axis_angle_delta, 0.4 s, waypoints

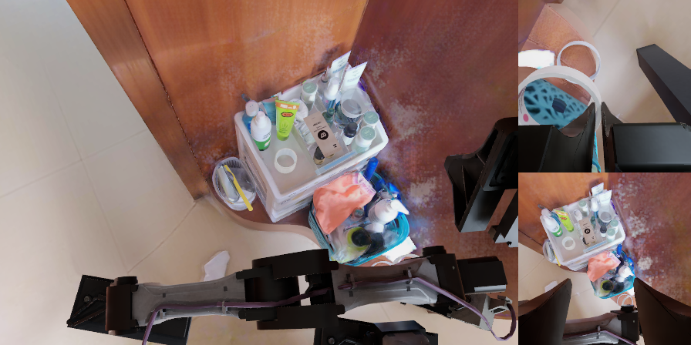R 198 -184 702, 83 20 -52, 24 -97 0, 59. L 115 -308 177, -12 -33 -94, -97 26 3, 6. Camera 49 0 1028, 31 5 -95, 16 -99 0

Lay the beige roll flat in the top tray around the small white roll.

right position: 0.3 0.1 0.1; rotation: 0.74 -0.32 -0.59 0.8; gripper: 6.0
left position: 4.1 5.0 13.2; rotation: -0.86 -0.41 0.30 4.4; gripper: 0.0
